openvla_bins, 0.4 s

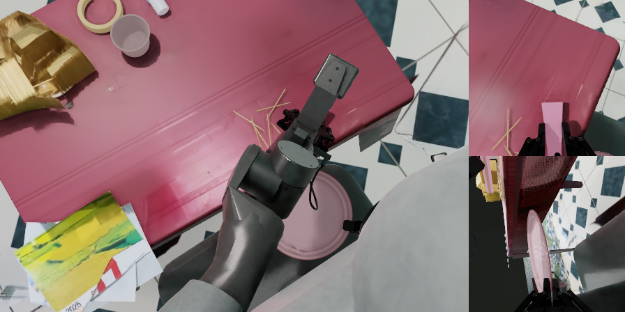R 194 120 1058, -94 -10 33, 30 24 92, 2. L 127 -57 1013, 30 -32 90, 86 50 -11, 22. Camera 1017, 0 -19 -98

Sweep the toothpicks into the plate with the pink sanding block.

128 128 128 128 128 128 0 129 129 134 128 127 127 38
